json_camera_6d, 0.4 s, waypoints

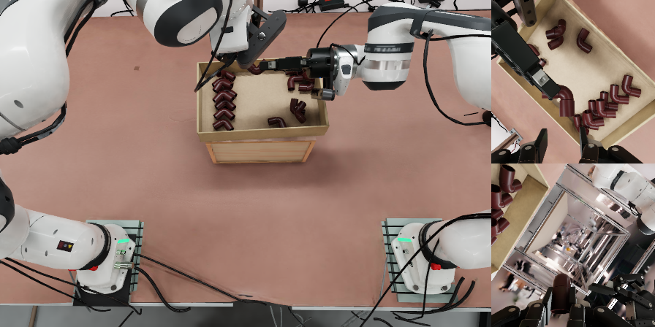R 49 -254 762, -100 5 -1, 2 25 -97, 22. L -9 -272 707, 13 7 99, -66 75 3, 40. Camera 1047, -2 -32 -95
{"right": {"position": [0.049, -0.254, 0.762], "rotation": [0.046, 0.967, 0.252, 0.018, 0.252, -0.968], "gripper": 0.022}, "left": {"position": [-0.009, -0.272, 0.707], "rotation": [0.738, 0.660, -0.141, -0.663, 0.748, 0.032], "gripper": 0.040}}

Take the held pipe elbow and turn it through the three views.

{"right": {"position": [0.049, -0.253, 0.762], "rotation": [0.022, 0.476, 0.879, 0.010, 0.879, -0.476], "gripper": 0.001}, "left": {"position": [-0.006, -0.262, 0.705], "rotation": [0.988, 0.033, -0.151, -0.050, 0.993, -0.109], "gripper": 0.040}}
